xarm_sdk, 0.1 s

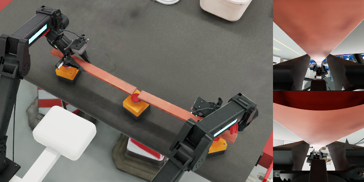R 470 -230 105, 4 80 -60, -99 -3 -10, 35. L 471 221 108, 4 -75 -66, 100 -2 7, 35. Camera -297 -466 1350, 50 30 -81, 52 -86 0
right.set_servo_cartesian([470.2, -229.8, 105.4, -170.2, 52.5, -80.7])
right.set_gripper_position(359)
left.set_servo_cartesian([471.2, 220.9, 107.7, 173.6, 48.5, 84.3])
left.set_gripper_position(356)

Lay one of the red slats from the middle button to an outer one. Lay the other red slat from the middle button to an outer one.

right.set_servo_cartesian([462.9, -224.7, 98.2, -172.5, 54.2, -82.0])
right.set_gripper_position(210)
left.set_servo_cartesian([464.8, 214.5, 102.1, 175.6, 49.9, 85.2])
left.set_gripper_position(208)
